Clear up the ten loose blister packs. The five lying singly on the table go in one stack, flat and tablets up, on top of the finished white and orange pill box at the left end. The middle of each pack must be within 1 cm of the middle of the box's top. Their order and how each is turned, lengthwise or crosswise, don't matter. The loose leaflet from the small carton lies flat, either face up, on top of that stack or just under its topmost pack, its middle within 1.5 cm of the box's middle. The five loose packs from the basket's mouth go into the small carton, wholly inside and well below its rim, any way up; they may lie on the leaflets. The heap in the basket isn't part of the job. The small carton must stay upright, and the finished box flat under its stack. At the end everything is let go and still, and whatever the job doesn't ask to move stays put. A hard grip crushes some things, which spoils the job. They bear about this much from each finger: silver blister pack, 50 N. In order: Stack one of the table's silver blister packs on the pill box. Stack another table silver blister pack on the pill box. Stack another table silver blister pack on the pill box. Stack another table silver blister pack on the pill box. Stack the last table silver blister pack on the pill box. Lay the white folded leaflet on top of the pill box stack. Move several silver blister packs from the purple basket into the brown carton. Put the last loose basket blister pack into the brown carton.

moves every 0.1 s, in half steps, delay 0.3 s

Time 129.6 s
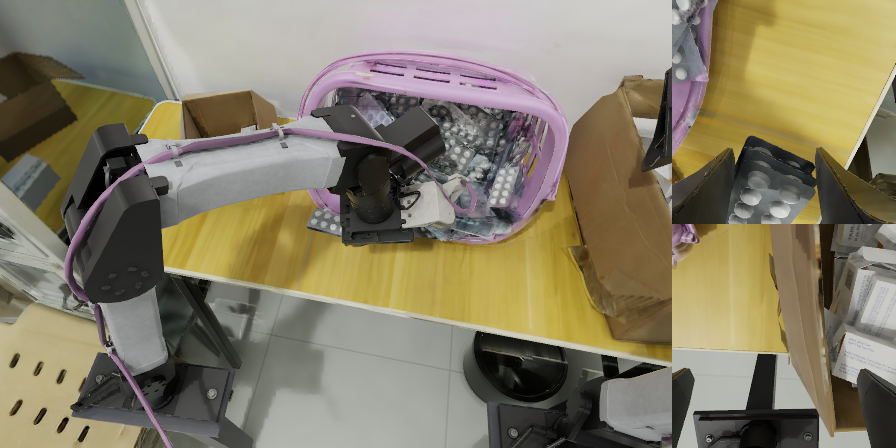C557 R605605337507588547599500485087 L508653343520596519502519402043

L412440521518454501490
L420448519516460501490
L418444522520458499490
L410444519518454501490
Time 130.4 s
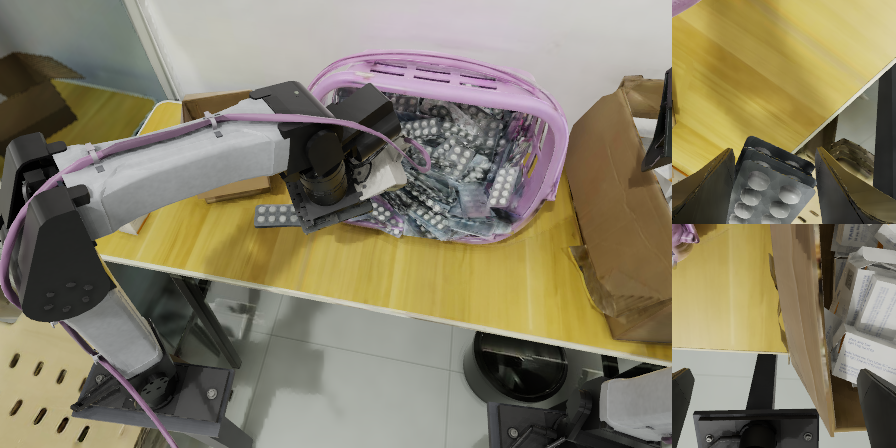C557 R605605337507588547599500485087 L487642346505594533539528412043

L420450533520460501490
L415448538521456503490
L421452537519462503490
L429446548522462500490
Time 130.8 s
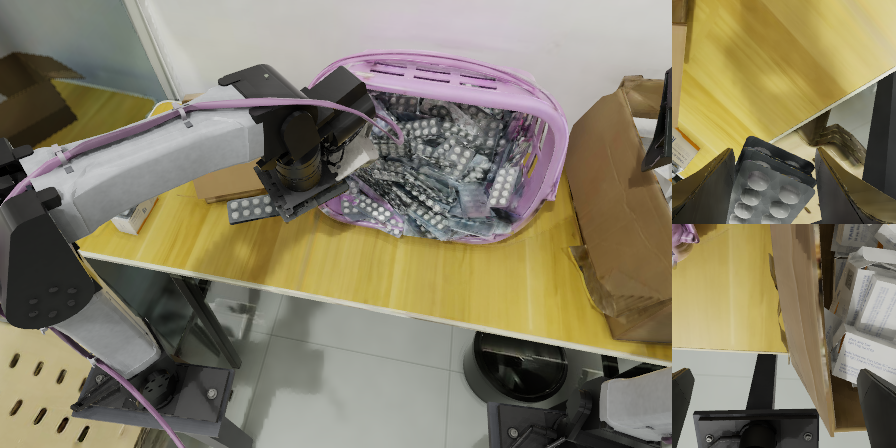C557 R605605337507588547599500485087 L478639348498593536552532421043

L429442560522462500490
L429444562522464500490
L435456572519466503490
L442468579515470506490
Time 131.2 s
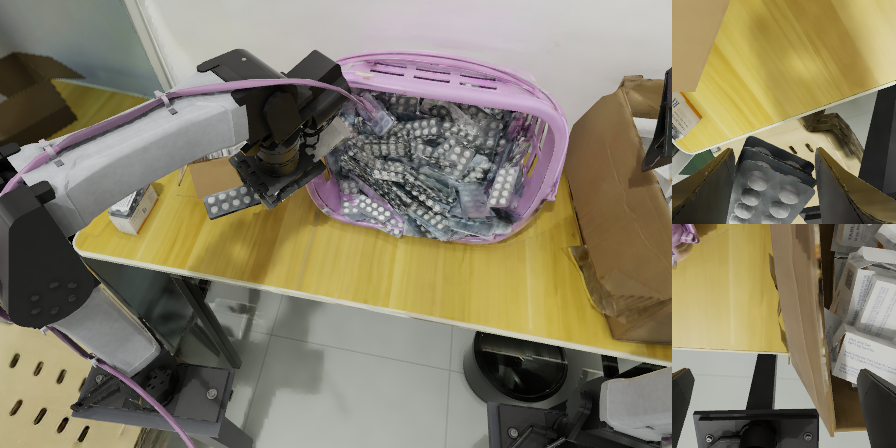C557 R605605337507588547599500485087 L468636354488591539567536435043

L441472587513470508490
L454474562513478506490
L460474565513482506490
L466472575515484504490
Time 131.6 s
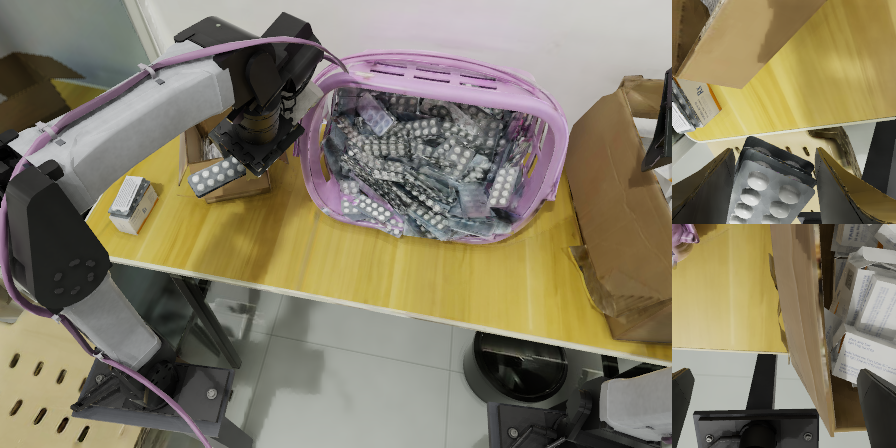C557 R605605337507588547599500485087 L461634365481590540576539448043

L461476594515482506490
L463478571511486506490
L467478572511488506490
L468474578513488506490
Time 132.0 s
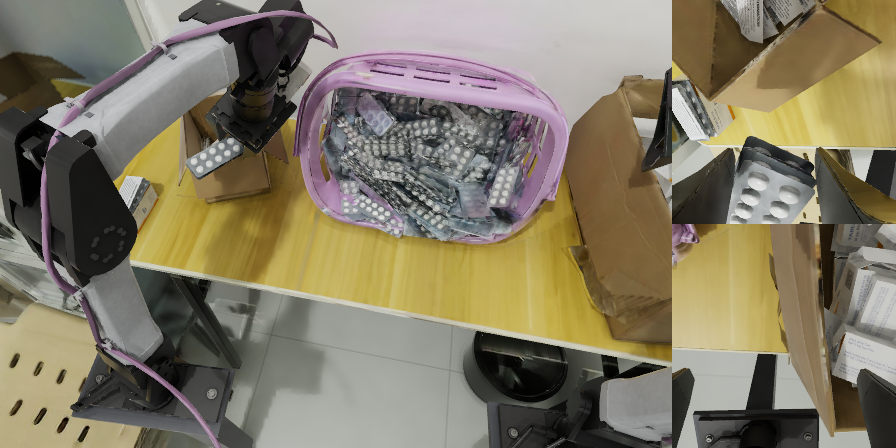C557 R605605337507588547599500485087 L458634376477589540580540456043

L462476589513486506490
L460480563510488509490
L458484562507486505490
L459486570507482503490
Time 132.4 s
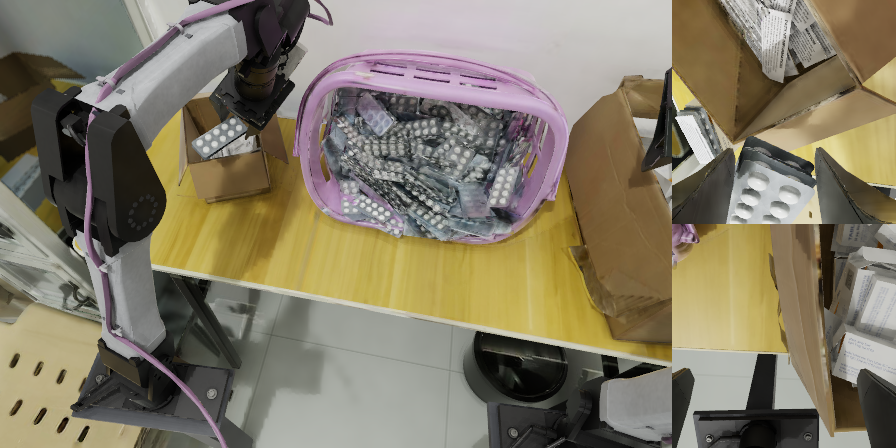C557 R605605337507588547599500485087 L457635388475588541583541463043

L458488578508478501490
L455504560505470493490
L457512544506464485490
L460514529507460479490
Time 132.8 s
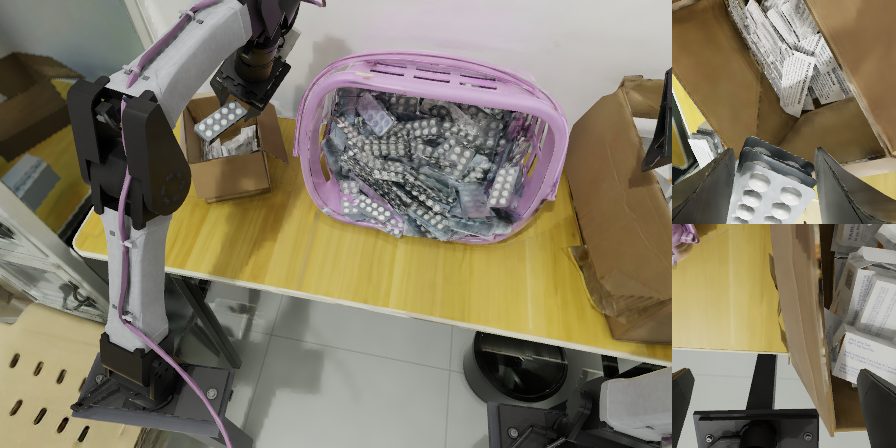C557 R605605337507588547599500485087 L455637398473588540585541467043

L463516520506458475490
L466518514504458473490
L467520511502458473490
L469522511501456471490
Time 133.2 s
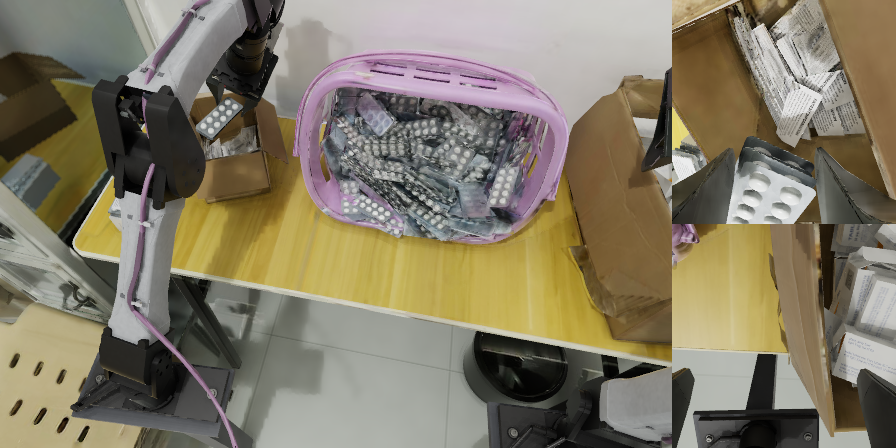C557 R605605337507588547599500485087 L450644405473590534593534484043

L469524511503456471490
L471528509503458471490
L471536507504460473490
L475548498503470481490
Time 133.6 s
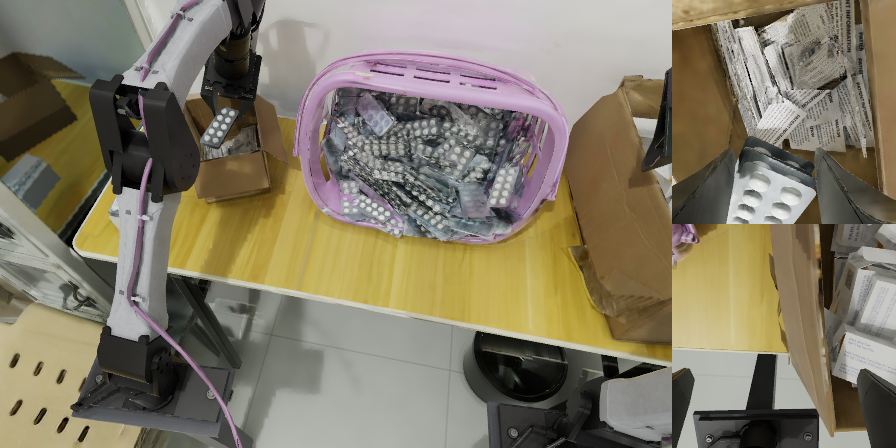C557 R605605337507588547599500485087 L447650406480594527598520504043

L481548493506478487490
L486512488507488493490
L485486492512492496490
L484472503520494497490
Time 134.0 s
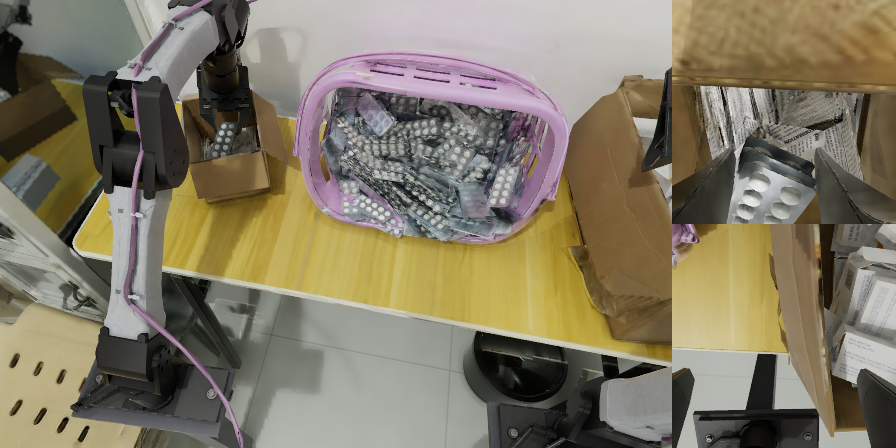C557 R605605337507588547599500485087 L445666407485596523598511519043

L482476501518496499490
L481476497512496502490
L481478497511496502490
L482476501512496502490
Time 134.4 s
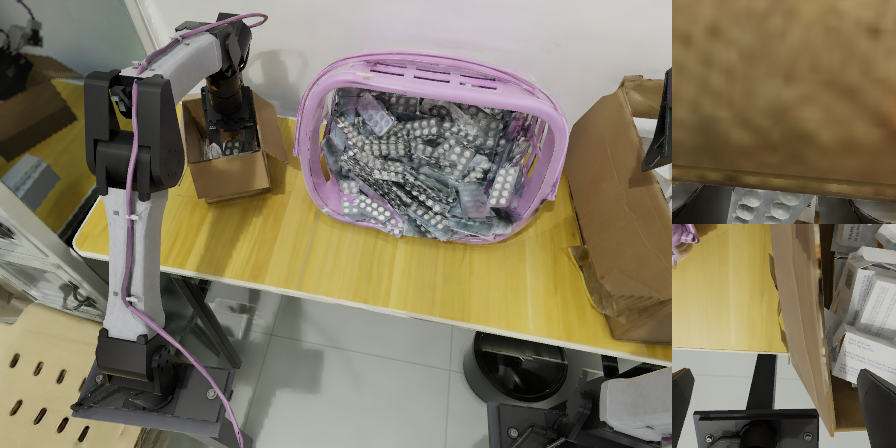C557 R605605337507588547599500485087 L446672406487596524597507521042

L482472503512496502490
L483468505512496502490
L482472503512496502490
L480478503511496502490
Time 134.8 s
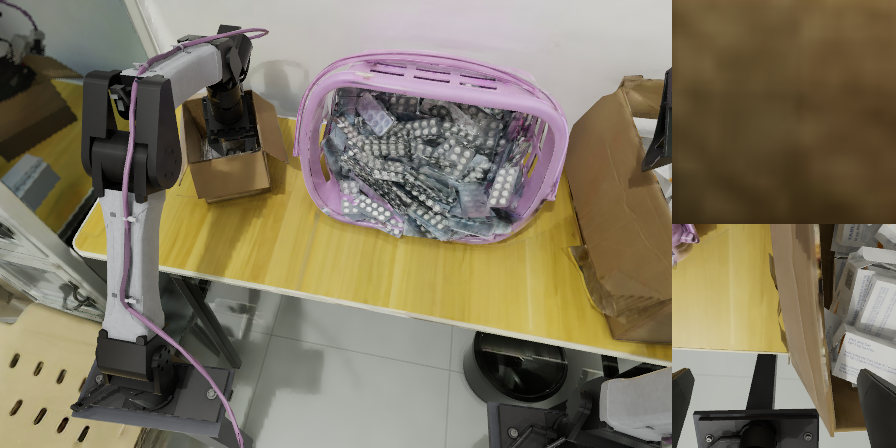C557 R605605337507588547599500485087 L446675404488596525597507522042

L482482501509496503490
L482482501509498503490
L482478501507498503490
L482476501507496503490
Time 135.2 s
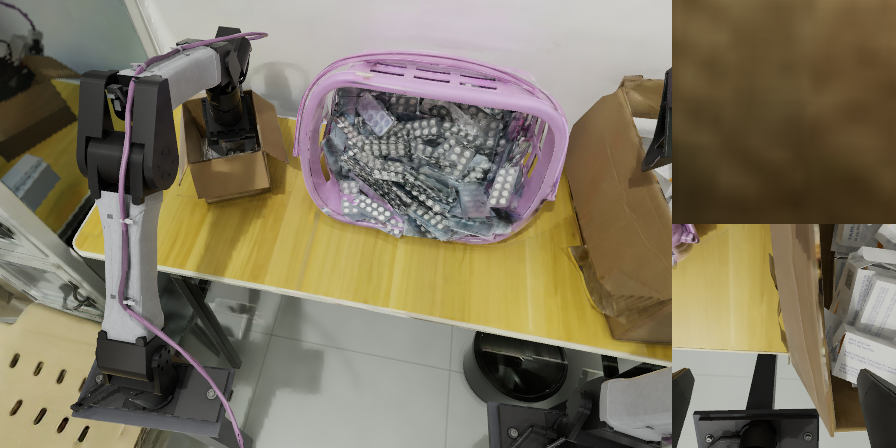C557 R605605337507588547599500485087 L446676405488595527597506522042

L482476501507496503490
L482476501505496503490
L482474501505496503490
L480474501507496503490
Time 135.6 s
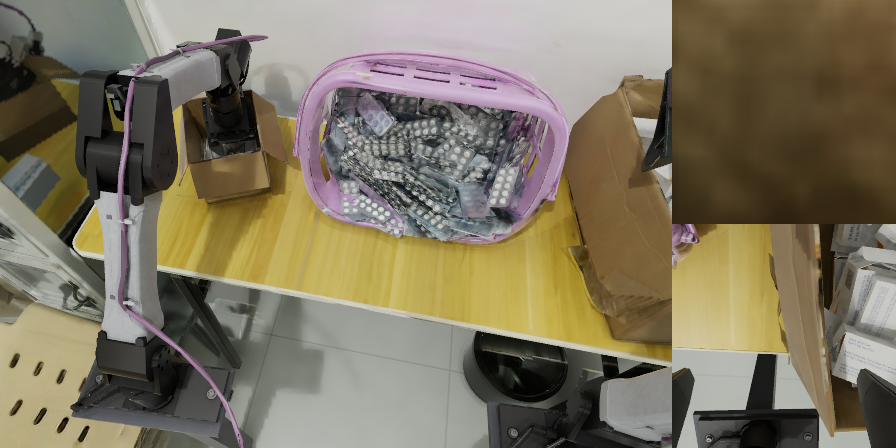C557 R605605337507588547599500485087 L446677405488595528597506522042

L480474501507496503490
L480474501505496503490
L482474501505496503490
L482474501505496503490
L482474501507496503490
L480474501507496503490
L480474501505496503490
L480474501505496503490
L482474501505496503490
L482474501505496503490
L482474501507496503490
L480474501507496503490
L480474501505496503490
L482474501505496503490
L482474501505496503490
L480474501505496503490
L480474501507496503490
L482474501507496503490
L482474501505496503514
L482474501505496503509
L480474501505496503507
L482474501504496501500
L482474501505498503500
L482474501505498503500
L482474501505498503500
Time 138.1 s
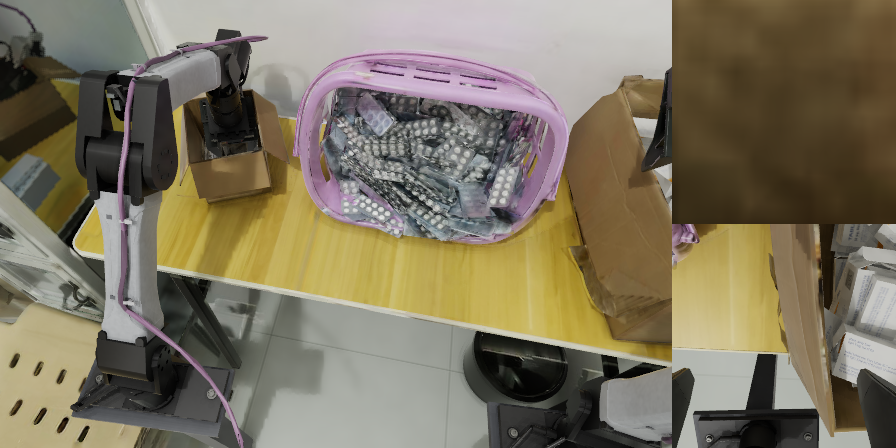C557 R605605337507588547599500485087 L446677405488595528597506522050

L483448495509502505500
L484422488513506506500
L486380474519504507500
L488346465523504506500
L494318466528502508500
L493360481524502508500
L491364485525500506500
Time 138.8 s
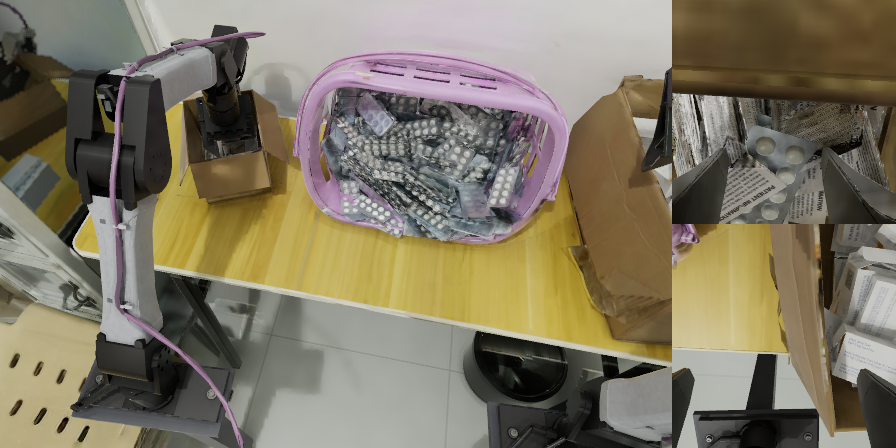C557 R605605337507588547599500485087 L446668401488594531597505522050

L496378462522506509500
L503370435522512509500
L509392421524520508500
L508432412518526511500
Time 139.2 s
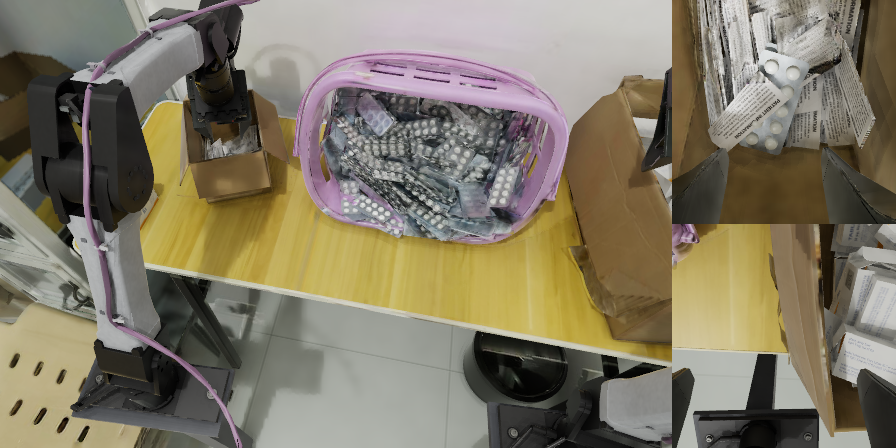C557 R605605337507588547599500485087 L447653397488592537598505520050

L504472412511530514500
L496486442506522513500
L501486445508526513500
L509484442512532512500
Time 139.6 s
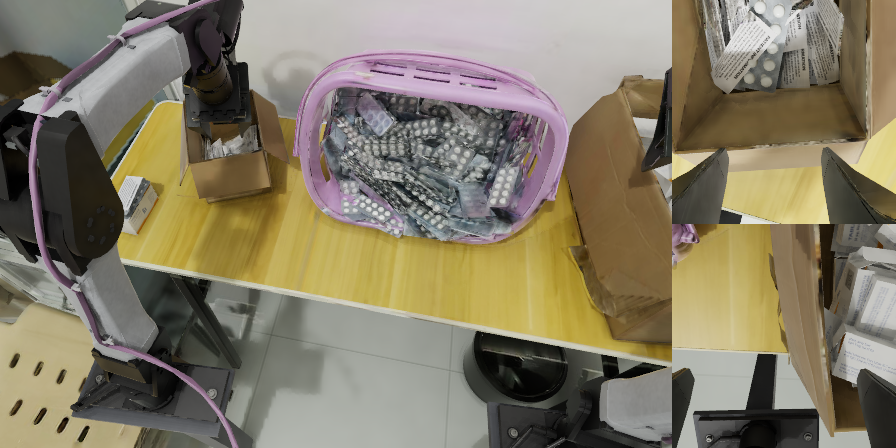C557 R605605337507588547599500485087 L452641384492589545599504510050

L510480440512532512500
L517478442514538514500
L523484443514542514500
L529492442513548516500
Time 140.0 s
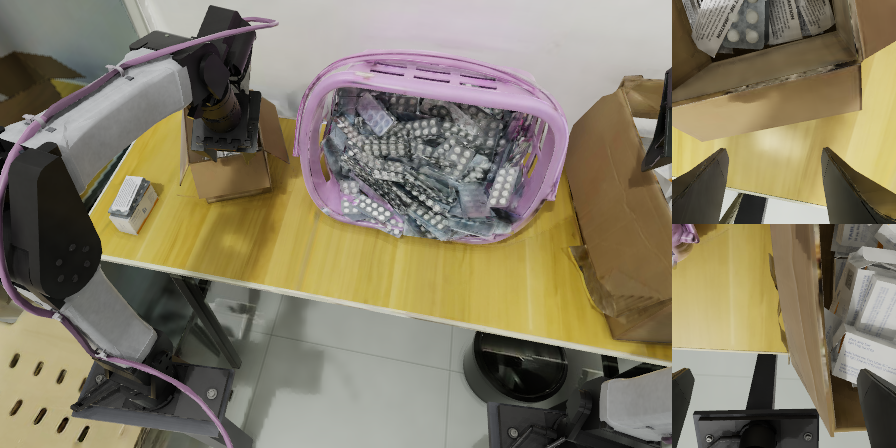C557 R605605337507588547599500485087 L456644374496589545600508495050

L532492448513550516500
L532492458515552516500
L532494462515552516500
L534494470514552514500
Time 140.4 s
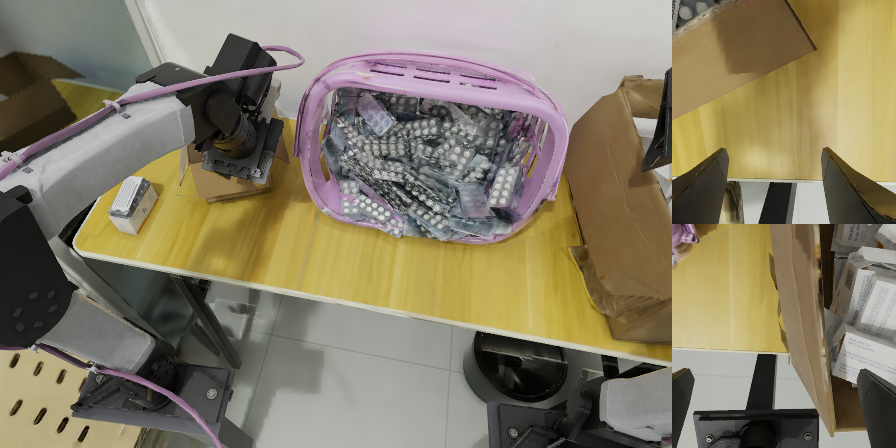C557 R605605337507588547599500485087 L464645362504587548594512469050

L536494474512552514500
L539494477512554514500
L541496479512554512500
L542498483512554512500
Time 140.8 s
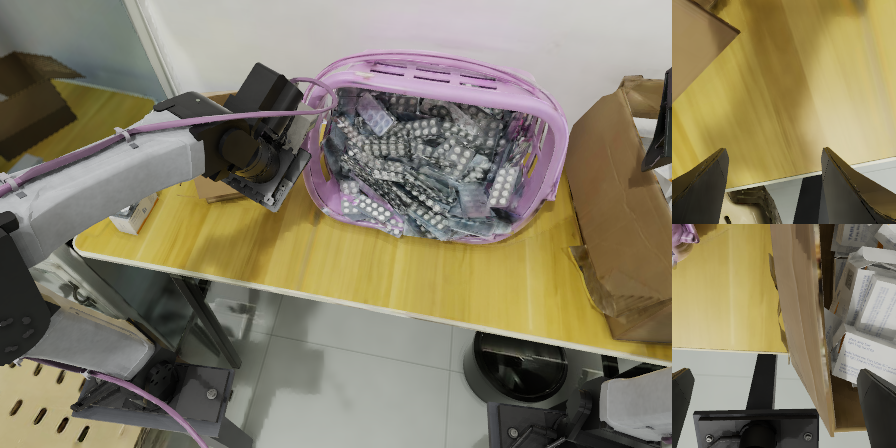C557 R605605337507588547599500485087 L473647356513586549581519445050

L544500485512554512500
L547504488510556513500
L547510488509556515500
L547512490509556515500
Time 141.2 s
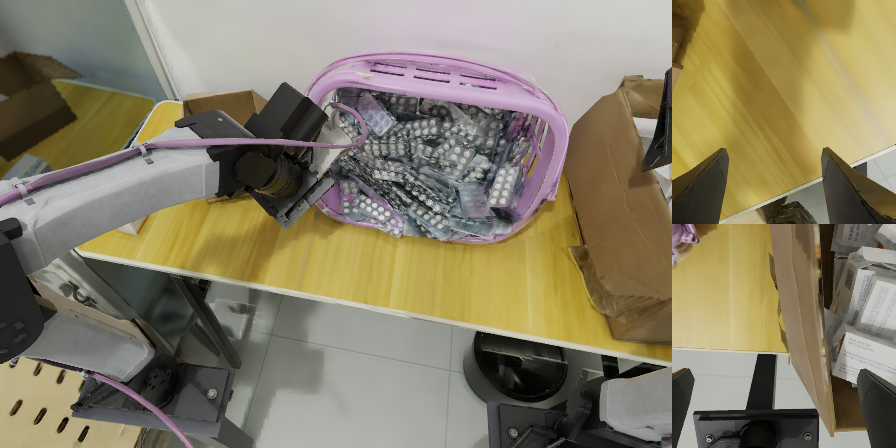C557 R605605337507588547599500485087 L482648353522585548563525426050

L549510492511558514500
L550508494510558513500
L552506495510558513500
L554502497510558511500
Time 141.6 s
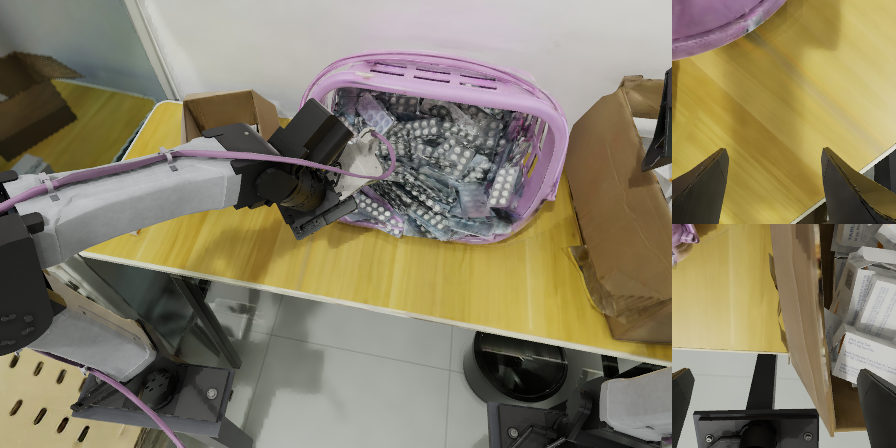C557 R605605337507588547599500485087 L491652351529586542539530413050

L561496498512558508500
L565486503513560506500
L570482505515560504500
L570484505515560504500
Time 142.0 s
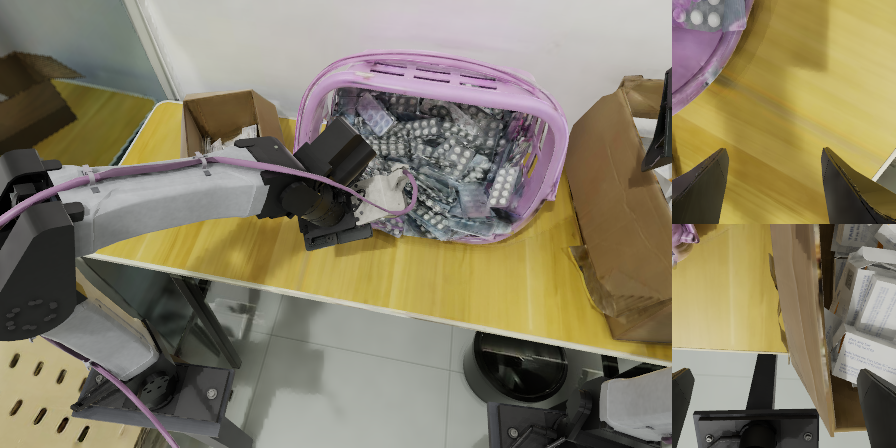C557 R605605337507588547599500485087 L497657348532588534514531406050

L569486503513560504500
L568486507512558502500
L567486511512554502500
L563492524511548502500
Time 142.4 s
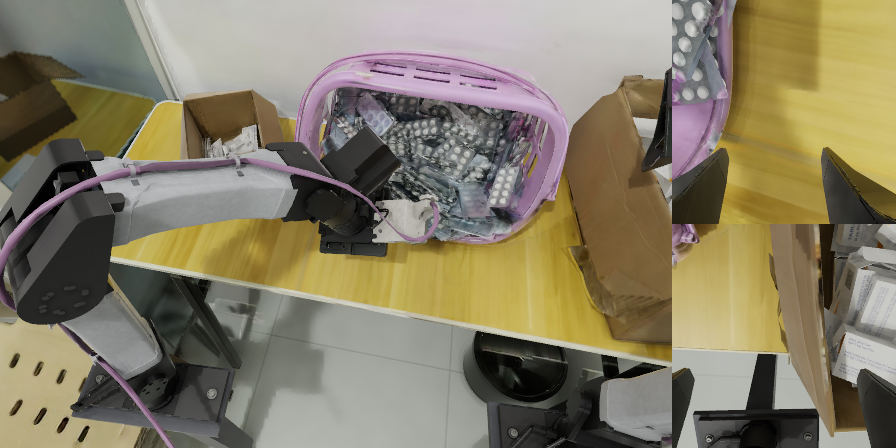C557 R605605337507588547599500485087 L508660347536590525482533407050

L560498535510542500500
L547502551508530501500
L536502559506520499500
L528492556506512497500
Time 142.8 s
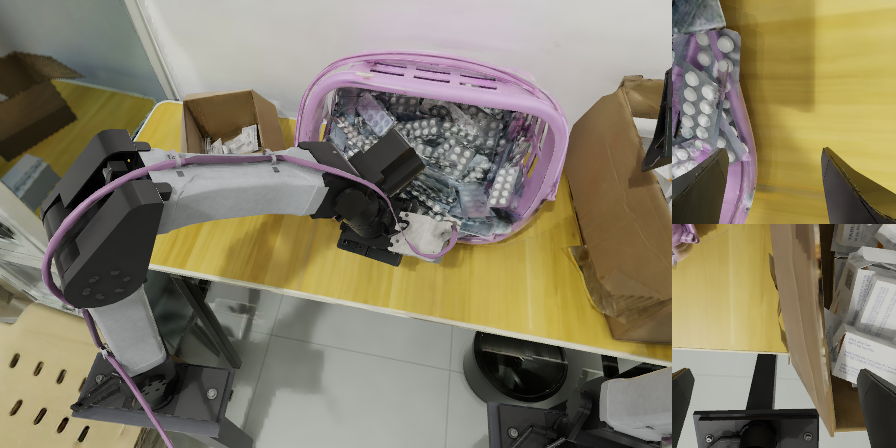C557 R605605337507588547599500485087 L518664349538591518460534415050

L515490554505508495500
L510490549505506495500
L509490545505504495500
L510486539505504495500
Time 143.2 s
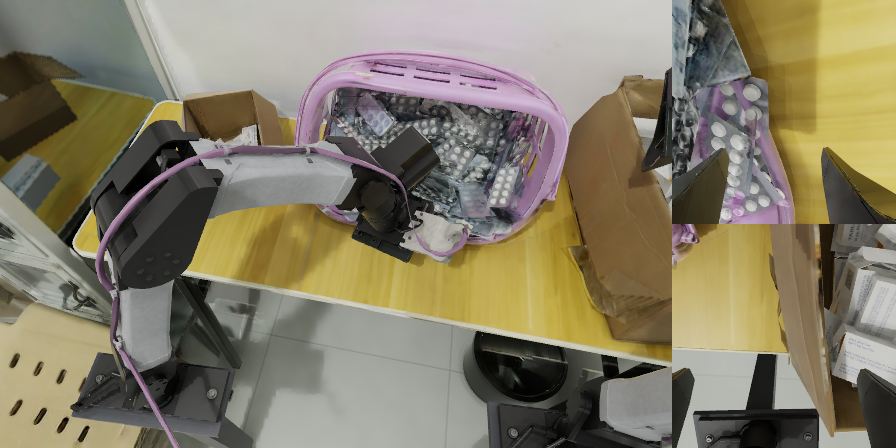C557 R605605337507588547599500485087 L523668354538591515453533418050

L510484537505504495500
L510482537505502495500
L506484537505502495500
L504486536505502495500
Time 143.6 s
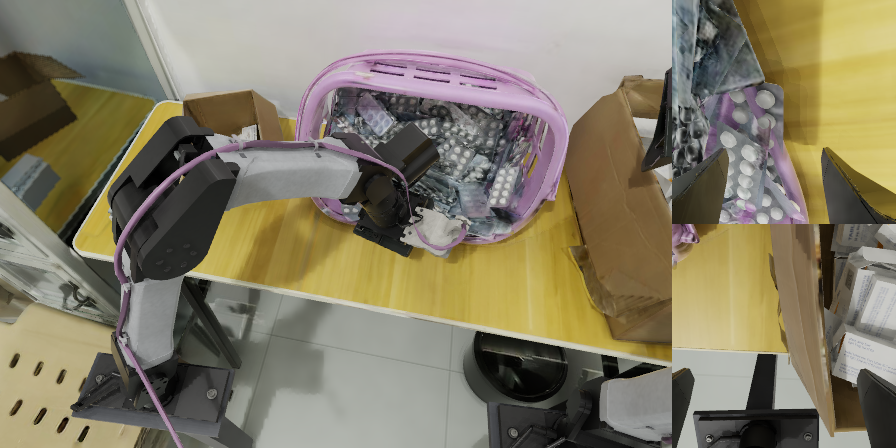C557 R605605337507588547599500485087 L523670357537592514452532418050

L504486536505502495500
L506482534505502493500
L507478531505502493500
L507474527507502493500
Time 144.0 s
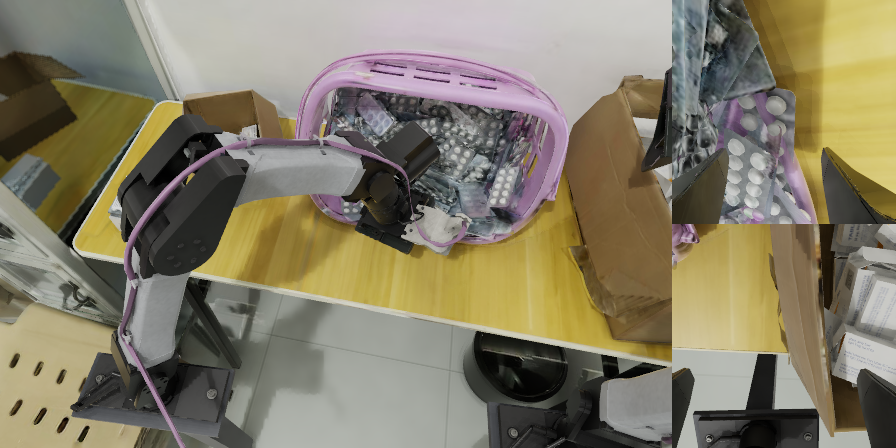C557 R605605337507588547599500485087 L524672359537592513451531418050

L506472525507502493500
L506474525507502493500
L504474524507502493500
L504474524507500495500
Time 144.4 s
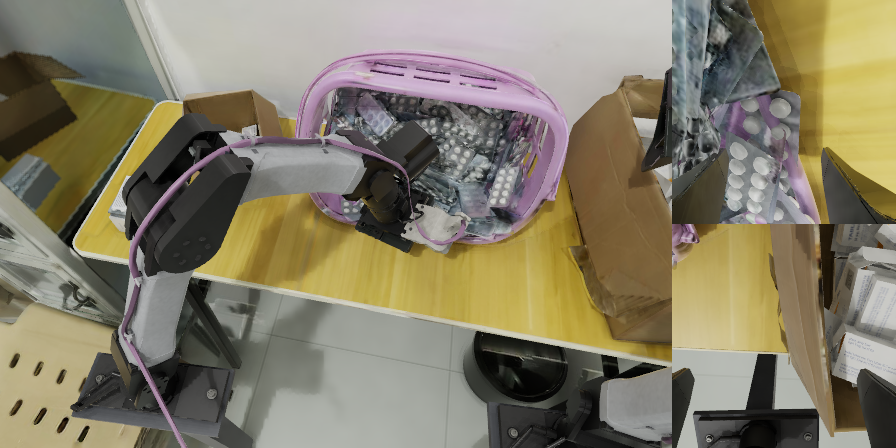C557 R605605337507588547599500485087 L524673360537592513451531418050

L504474524505500495500
L502474524505500495500
L502474524505500495500
L502476522505500495500
L502476522505500495500
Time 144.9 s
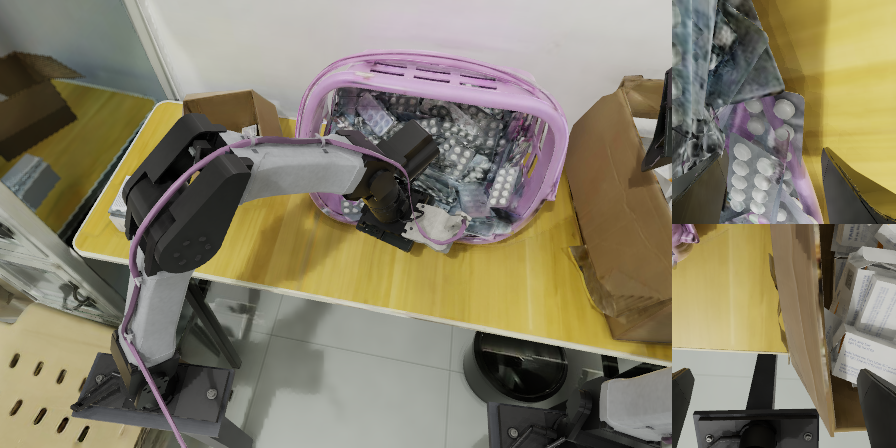C557 R605605337507588547599500485087 L524673360537592513451532419050

L502476522505500495500
L502476522505500495500
L502476522505500495500
L501480518505502495500
L500484512
L501488506
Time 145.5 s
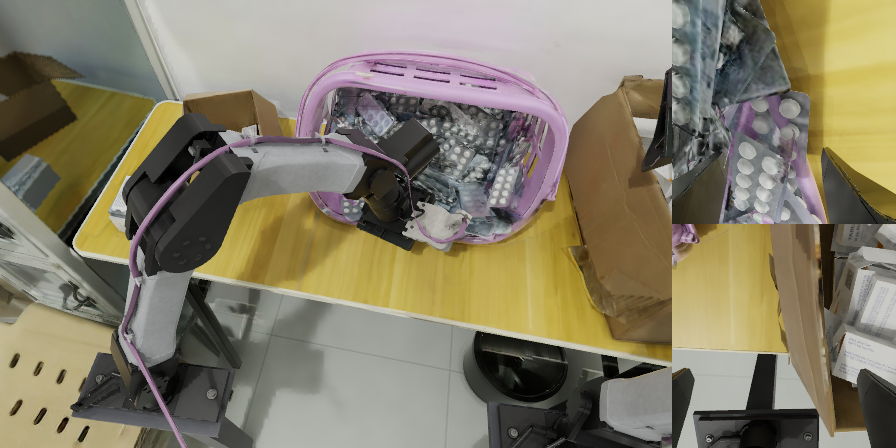C557 R605605337507588547599500485087 L525672361538591514452533419050

L503488504
L503488504
L503488504
L503488504
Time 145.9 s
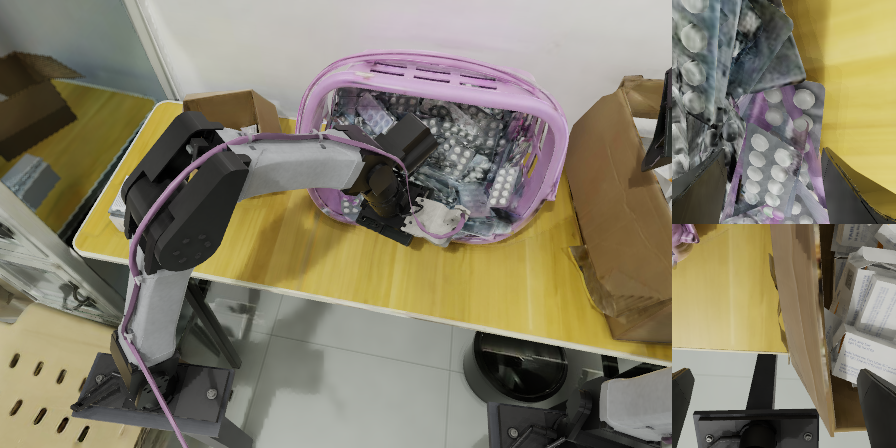C557 R605605337507588547599500485087 L524671363538591515452533419050

L502488502
L502488502
L502488502
L502488502
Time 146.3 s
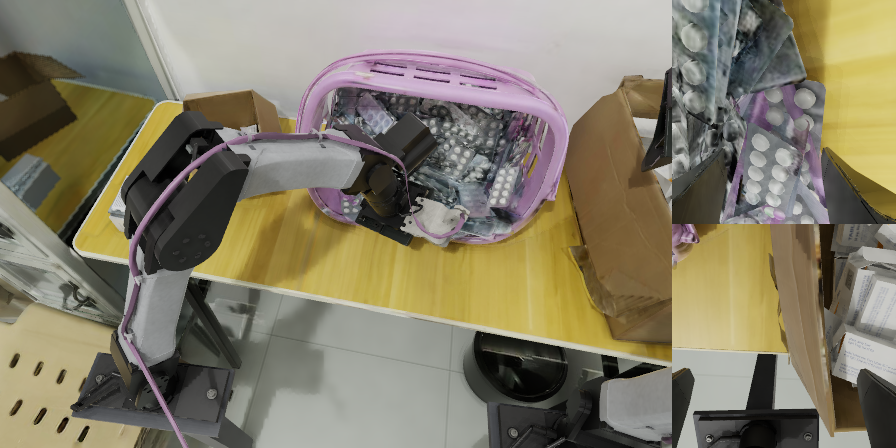C557 R605605337507588547599500485087 L524671363539591514451534419050

L500492502498498500515
L500494502496498501515
L498500500492498503509
L495514497491498506500
L495522495489498508500
L495532493487498510500
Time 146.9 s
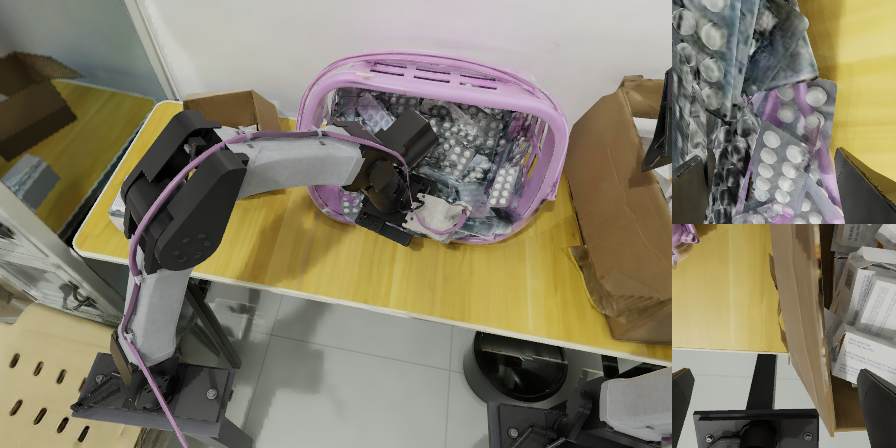C557 R605605337507588547599500485087 L525669364540591514452534419065

L492540491486498511500
L490544489486498511500
L490544489486498511500
L490542489486498511500
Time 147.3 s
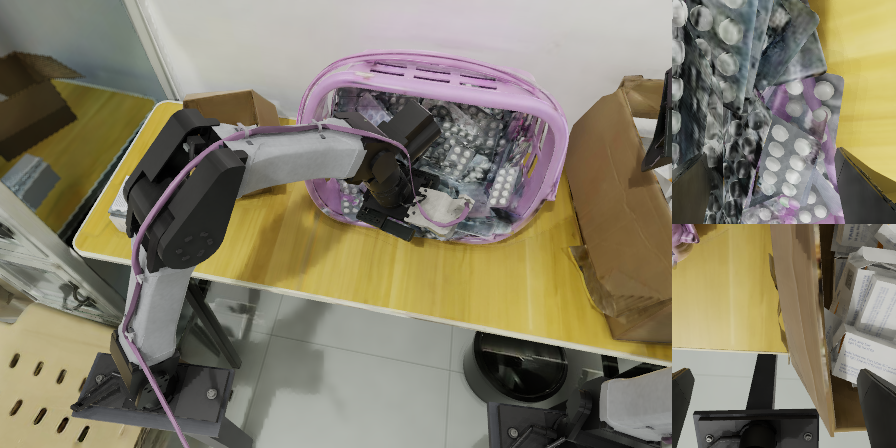C557 R605605337507588547599500485087 L526668364539591512451532419065

L490540489486498511500
L490540489486498511500
L490542489486498511500
L492544489486498511500
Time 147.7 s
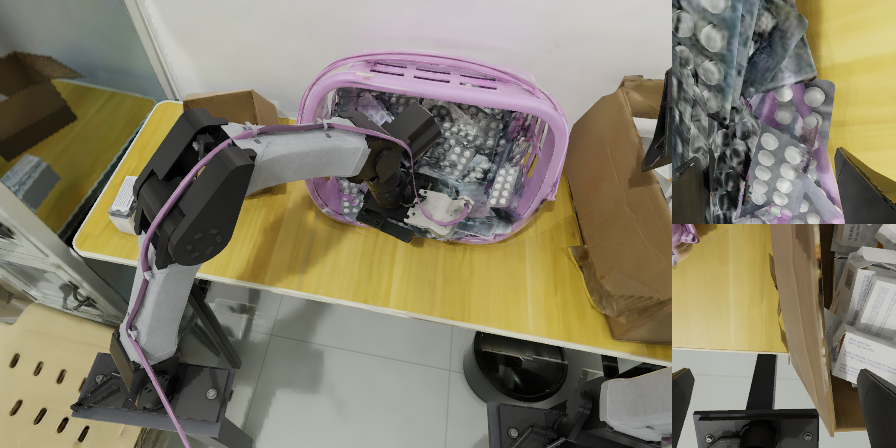C557 R605605337507588547599500485087 L525670363537593508450527417065

L490546487487498510500
L488546486489498510500
L484546487489498510500
L481548485489498510500
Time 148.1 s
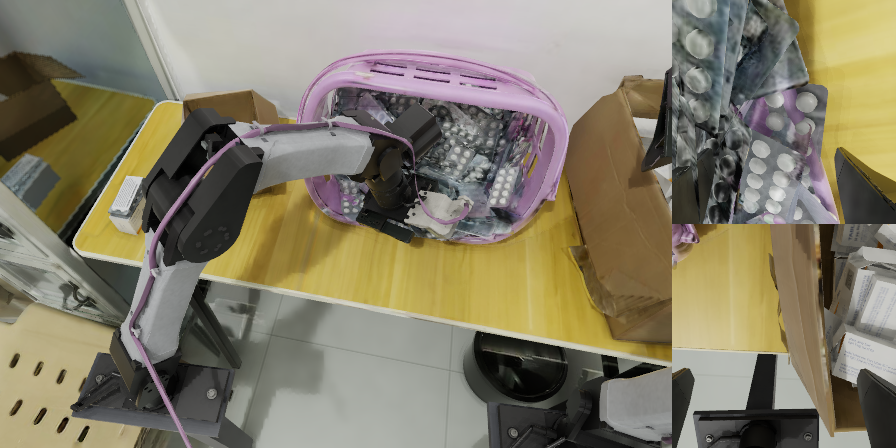C557 R605605337507588547599500485087 L525673363535594505450523417065

L479554483490498512500
L476558480490498512500
L476560480490498512500
L476556480490498514500
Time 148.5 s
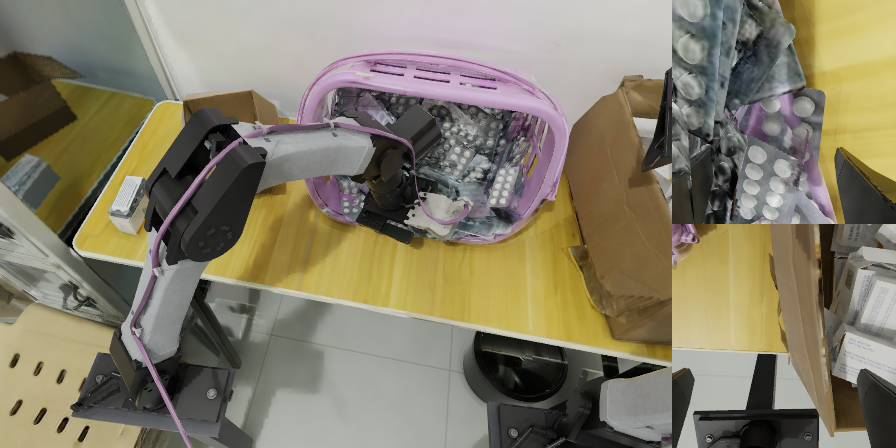C557 R605605337507588547599500485087 L525673363535594504450523416065

L481550483490498512500
L481548483490498512500
L481546483490498512500
L481544483492498512500
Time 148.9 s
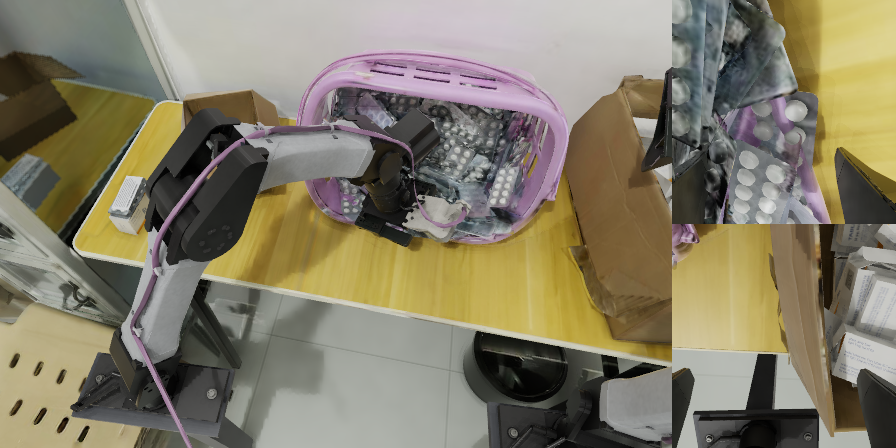C557 R605605337507588547599500485087 L524675362534594504450522416065

L483542485491498510500
L481542483491498510500
L481544483492498512500
L481544483492498512500
L483542483491498510500
L481542483491498510500
L481542483492498512500
L481542483492498512500
L481542485491498510500
L483542483491498510500
L481542483492498512500
L481542483492498512500
L483542483491498510500
L483542483491498510500
L481542483492498512500
L481542483492498512500
L481542485491498510500
L481542483491498510500
L481542483492498512500
L481542483492498512500
L486538486491498510500
L490534487491498510500
L494532491491498510500
L494536489491498510500
L494540487490498512500
L491540485490498512500
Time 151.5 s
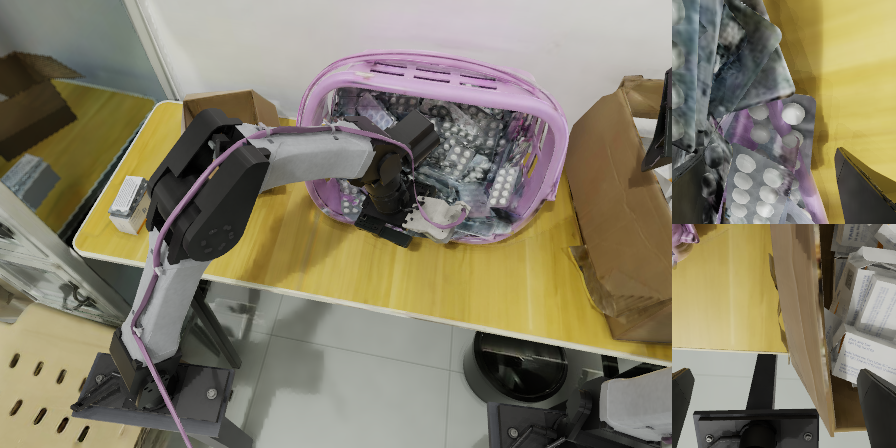C557 R605605337507588547599500485087 L524676362534594503450521416065

L491542485491498510500
L489544484491498510500
L487546480491498510500
L484552478490498512500
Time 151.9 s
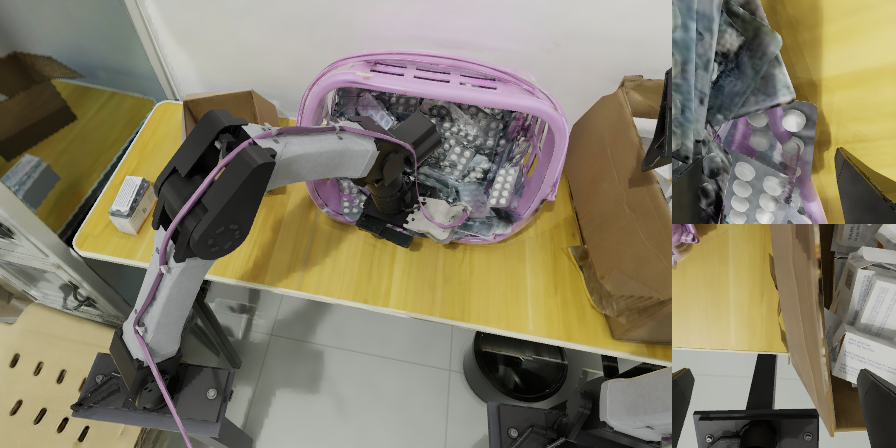C557 R605605337507588547599500485087 L524677363532595502449519416065

L480556477490498512500
L478562475488498514500
L478558475488498512500
L477558473488498514500
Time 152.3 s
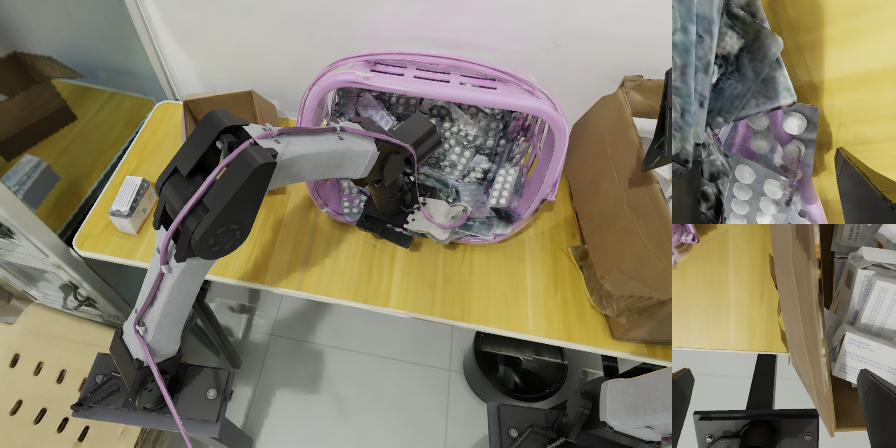C557 R605605337507588547599500485087 L524678363532595502449519416065

L477558473488498514500
L477558473488498514500
L477558473488498514500
L477558473488498514500
L500500500500500500500
hold
L500500498
L499498496
L499498496
L499498496
L499498496500500500495
L499498494500500500495
L497498494498500500494
L497498492498500502494
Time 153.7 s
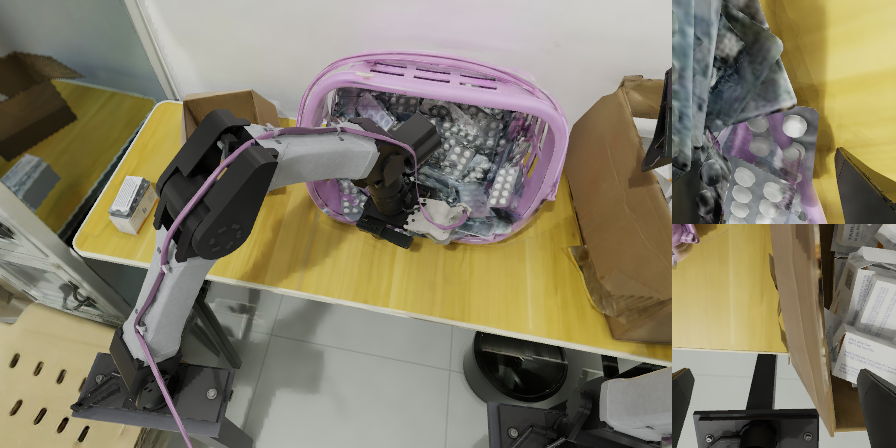C557 R605605337507588547599500485087 L525678363532595503449520416064

L496498490498500502494
L496498490498500500494
L496498490498500500494
L496498488498500502495
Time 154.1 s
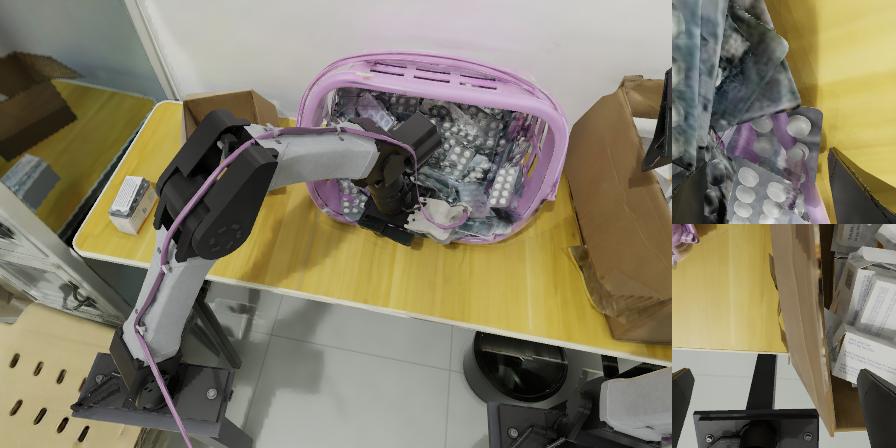C557 R605605337507588547599500485087 L525677363533594503450520416055

L494500489
L494500489
L494500489
L494500489
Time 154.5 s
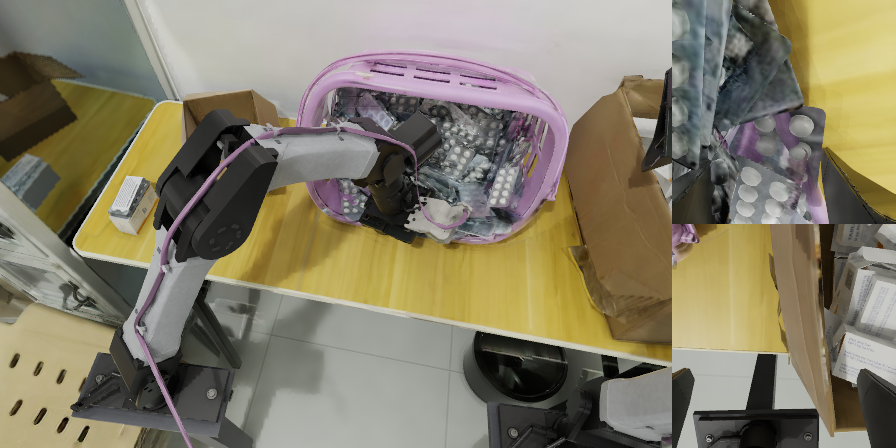C557 R605605337507588547599500485087 L525677363533594504450521416049

L494500489
L492500491
L493500493
L493500495
L495498497
L495498497
L495498497
L495498497
L495500497
L497500496
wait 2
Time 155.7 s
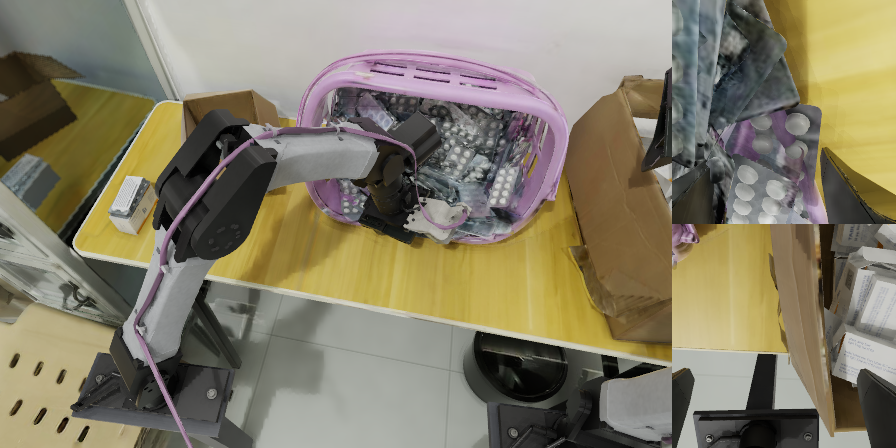C557 R605605337507588547599500485087 L525677363533594503450520416049

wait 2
L498500498498500500460
L500500500500500500460
L500502498498500500466
L500502500498500500465
L500502500500500500465
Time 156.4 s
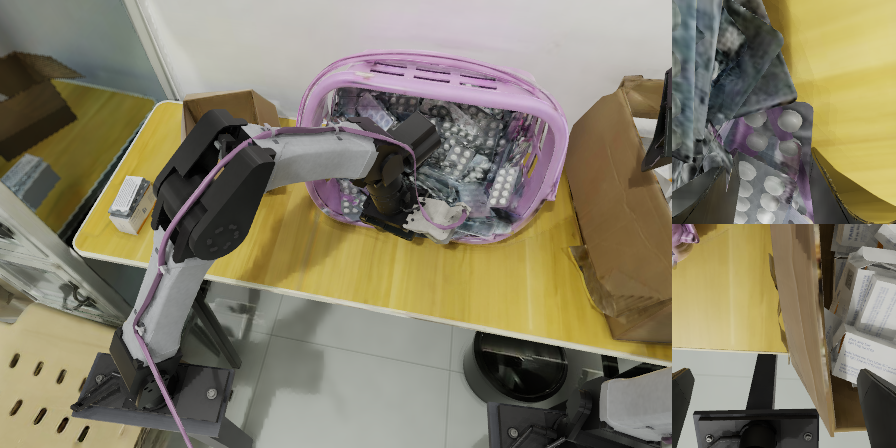C557 R605605337507588547599500485087 L524677363532595503449520416036

L499484492
L495468483
L479448459
L472430440503500495490
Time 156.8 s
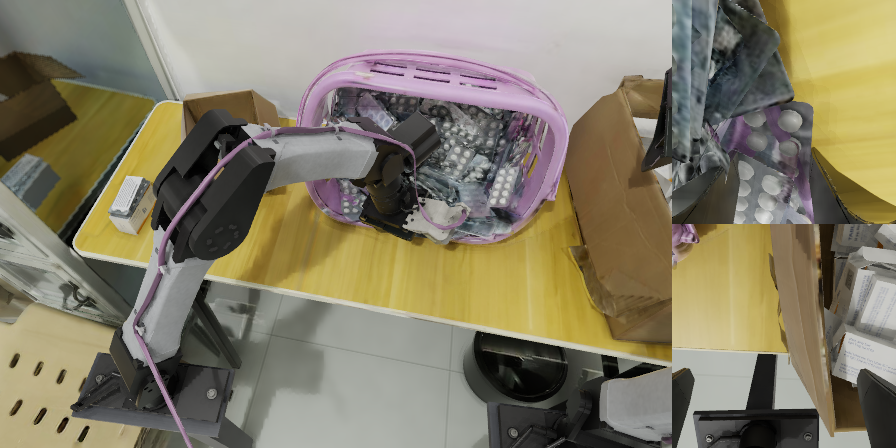C557 R605605337507588547599500485087 L524677362532595503449520416036

L460406428505498493490
L452392433505498493490
L443400451505482493490
L440414467503466493490
